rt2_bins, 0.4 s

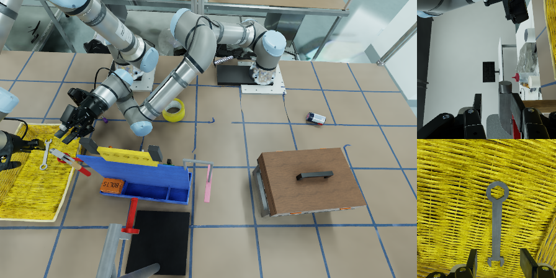R 509 -633 76, -31 -6 -95, 21 -98 -1, 51. L 545 -421 241, 89 -45 0, 1 1 -100, 36. Camera 860 13 813, -48 5 -87, 1 100 5

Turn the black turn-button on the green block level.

0 128 128 128 128 128 128 109 128 129 128 128 128 128 150
